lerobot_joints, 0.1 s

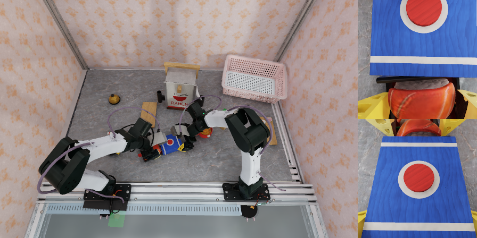R joints 33 113 60 -20 -48 -69, 240 1 27, -26 72 -64, 94 33 0, 78. L joints -32 79 32 -18 14 29, 202 108 32, 18 -44 -88, -93 -38 0, 60. Camera -165 -1 939, 50 -1 -86, 0 -100 1
{"right_j1.pos": 33.5, "right_j2.pos": 112.8, "right_j3.pos": 59.6, "right_j4.pos": -20.2, "right_j5.pos": -47.9, "right_j6.pos": -68.6, "right_grip.pos": 84, "left_j1.pos": -32.3, "left_j2.pos": 78.7, "left_j3.pos": 32.1, "left_j4.pos": -18.0, "left_j5.pos": 14.3, "left_j6.pos": 28.6, "left_grip.pos": 64}

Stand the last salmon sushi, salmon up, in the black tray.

{"right_j1.pos": 33.5, "right_j2.pos": 112.8, "right_j3.pos": 59.6, "right_j4.pos": -20.2, "right_j5.pos": -47.9, "right_j6.pos": -68.6, "right_grip.pos": 74, "left_j1.pos": -32.6, "left_j2.pos": 78.6, "left_j3.pos": 32.0, "left_j4.pos": -18.0, "left_j5.pos": 14.2, "left_j6.pos": 28.3, "left_grip.pos": 85}
